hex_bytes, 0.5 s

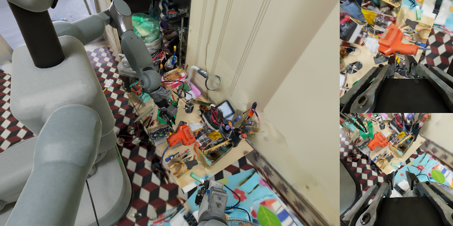R 149 699 173, 16 80 58, 96 0 -27, 32. L 21 794 541, 37 89 -25, -62 4 -78, 23. Camera 955, 0 79 62, 100 -1 0

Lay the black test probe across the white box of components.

800800800800800800AA25925C16B37FE7A187AC7F
